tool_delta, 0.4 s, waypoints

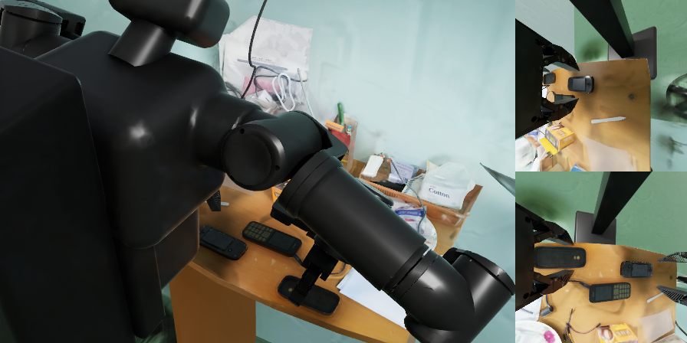R 87 1019 815, -27 95 15, 48 0 88, 64. L -111 981 974, 38 90 -23, 53 -1 85, 69. Camera 1035, 0 65 76, 100 0 0

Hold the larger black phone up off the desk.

R509501481500500500504 L515497519500501499501
